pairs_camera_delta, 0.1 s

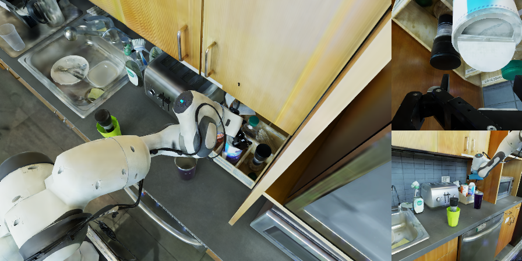R 185 10 936, 65 25 72, -14 -88 44, 81. Camera 1181, 1 -46 -89

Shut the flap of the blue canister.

position x=-1 y=-2 z=-1 rotation rx=+0.1 ry=+0.0 rz=-0.1 grip=-1
